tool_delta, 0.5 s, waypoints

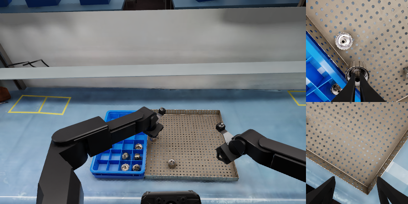R 272 703 435, -17 94 29, 86 -1 51, 60. L -20 751 572, 12 98 16, 79 0 -62, 6. Camera 843, -2 68 73, 100 3 0

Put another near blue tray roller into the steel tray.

R500500500500500500501 L486508551499497500494
